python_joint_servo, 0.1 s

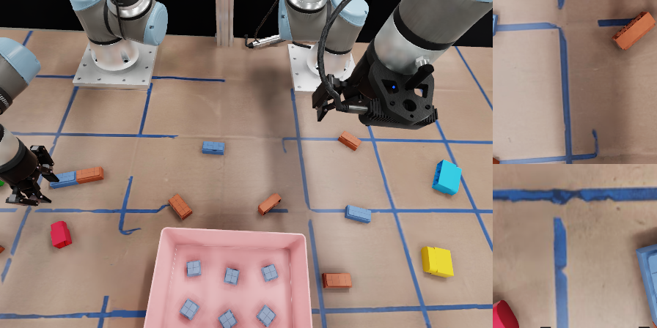R joints 72 -75 115 -131 -90 73, 530 -406 79, 0 0 -100, -100 2 0, 50. L joints -90 -95 -88 -95 87 3, 487 230 315, -15 -6 -99, -4 -100 6, 88. Camera 812 19 714, -49 6 -87, 2 100 6
right.servo_j([1.258, -1.309, 2.003, -2.281, -1.571, 1.280])
right.gripper.move(0.050)
left.servo_j([-1.565, -1.653, -1.539, -1.665, 1.517, 0.057])
left.gripper.move(0.088)

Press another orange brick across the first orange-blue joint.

right.servo_j([1.183, -1.107, 1.719, -2.200, -1.571, 1.547])
